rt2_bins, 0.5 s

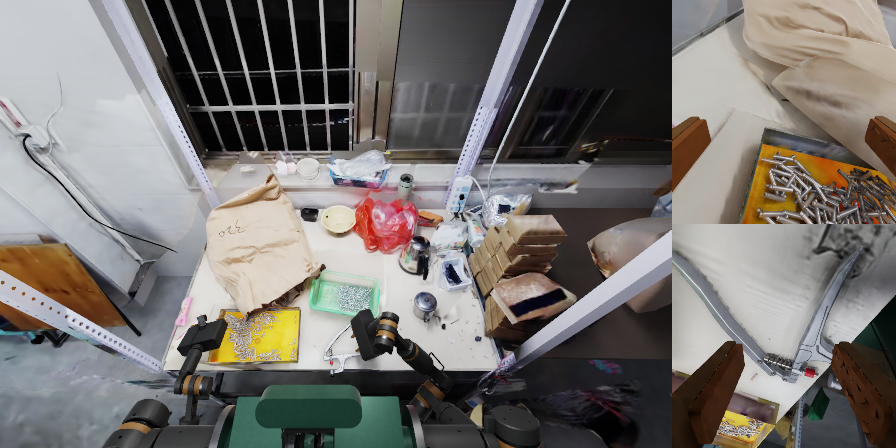R 328 -97 82, 8 32 -94, -94 -30 -18, 40. L 428 431 100, 93 1 -38, 12 -96 27, 72. Camera -41 -54 1179, 64 2 -76, 0 -100 -3

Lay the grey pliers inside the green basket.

0 115 142 124 131 161 96 114 128 128 128 128 128 128 1
